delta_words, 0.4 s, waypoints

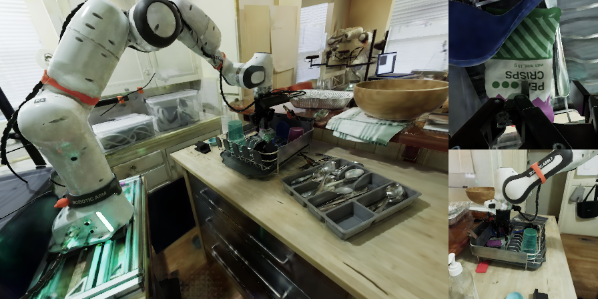R 159 323 882, -1 99 10, -91 3 -42, 46. Camera 443, -5 43 90, 99 11 0

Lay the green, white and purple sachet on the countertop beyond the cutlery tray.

R right 11 down 20 away 6 tipaway 1 ccw 1 tipright 1 open 1
